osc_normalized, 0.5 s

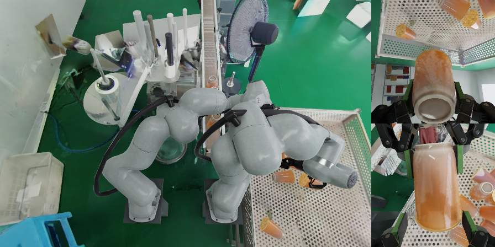R 168 -517 168, 53 31 -79, 45 -89 -4, 88. L 232 -488 188, -69 -39 -61, 49 -87 0, 66. Camera -162 -27 1178, 45 1 -89, 1 -100 -1

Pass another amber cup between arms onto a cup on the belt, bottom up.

[-0.284, -0.057, -0.163, 0.263, 0.341, -0.396, -1.00, 0.082, 0.249, 0.026, 0.137, -0.148, 0.036, 0.00]
